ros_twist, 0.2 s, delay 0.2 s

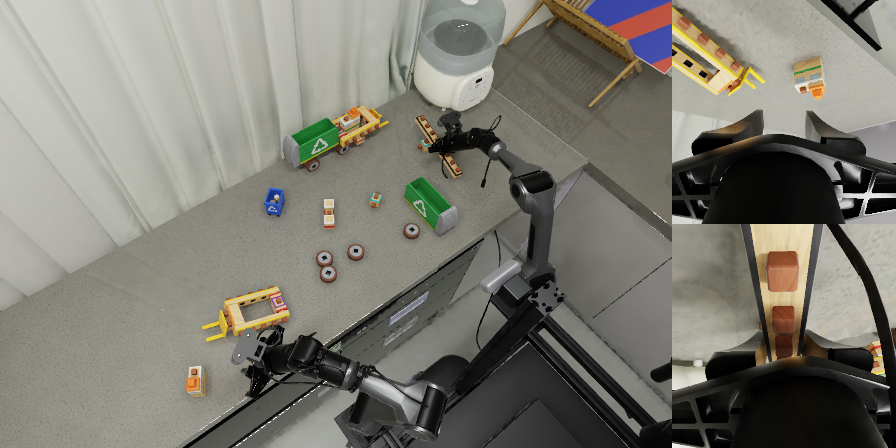R 534 -422 68, 66 6 -75, 11 98 18, 31. L 224 471 206, 54 39 -75, -58 81 0, 41. Camera -135 486 1302, 43 -30 -85, -58 -81 0

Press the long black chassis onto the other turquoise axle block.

right_twist: {linear: {x: 0.000, y: 0.000, z: 0.000}, angular: {x: 0.00, y: -0.01, z: -0.01}}
right_gripper: {position: 0.000}
left_twist: {linear: {x: 0.000, y: 0.000, z: 0.000}, angular: {x: 0.00, y: 0.00, z: 0.00}}
left_gripper: {position: 0.041}
